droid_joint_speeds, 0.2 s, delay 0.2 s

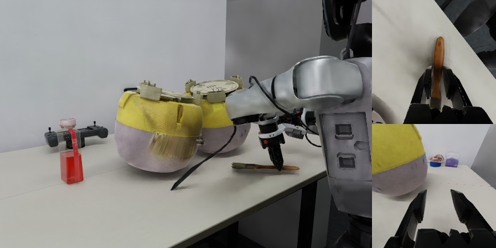R joints -11 -27 -26 -9 21 27 24, 354 -280 108, 98 11 -16, 11 -99 1, 45. L joints -83 12 -78 14 -6 31 -70, 220 -80 23, -20 -21 -96, -72 70 0, 17. Camera -239 652 319, 74 -64 -21, -65 -76 0

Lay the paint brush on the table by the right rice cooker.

[0.00, 0.00, 0.00, 0.00, 0.00, 0.00, 0.00, 0.45, 0.00, 0.01, 0.01, -0.01, -0.01, 0.00, -0.01, 0.49]
